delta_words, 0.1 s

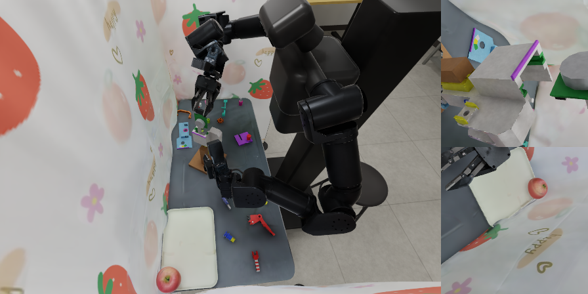R -76 571 558, -33 70 -64, -89 0 46, 38. L -43 737 450, -30 52 80, 94 0 35, 24. Camera 956, 0 83 56, 100 0 0

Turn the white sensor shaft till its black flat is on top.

R left 2 down 10 tipaway 0 close 38 L right 0 tipaway 0 open 1
